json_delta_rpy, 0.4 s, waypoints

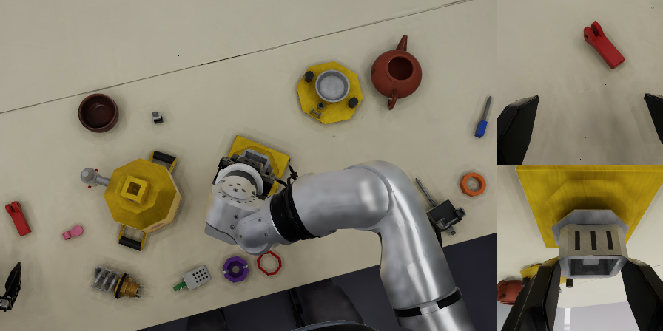R 300 -9 62, 41 -28 -87, 57 82 1, 44. L 245 405 46, 75 -20 -63, -33 -94 -11, 80. Camera 139 34 833, 21 -5 -98, -22 -97 0

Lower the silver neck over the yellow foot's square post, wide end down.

{"right": {"position": {"x": -1.1, "y": 0.0, "z": -10.4}, "rotation": {"roll": -0.5, "pitch": -0.5, "yaw": 0.2}, "grip": 0.00}, "left": {"position": {"x": 0.0, "y": 0.0, "z": -0.1}}}
